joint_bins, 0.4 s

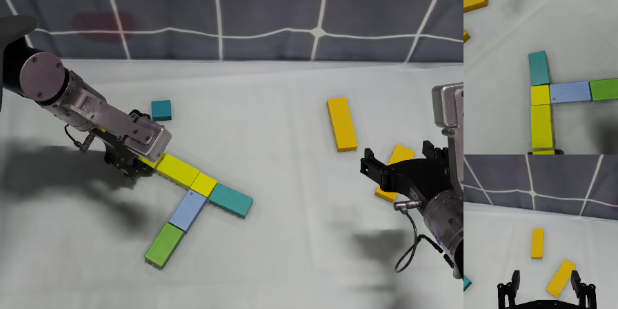R joints -7 17 -1 -125 25 62 -7, 462 -219 159, 79 14 -60, 16 -99 -2, 71. L joints -80 22 122 -43 -34 -26 -51, 526 121 28, -1 -48 -88, -84 48 -25, 29. Camera 117 -6 852, 45 0 -90, 1 -100 0

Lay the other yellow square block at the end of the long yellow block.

128 128 128 128 128 128 128 255 128 128 128 129 128 128 128 170
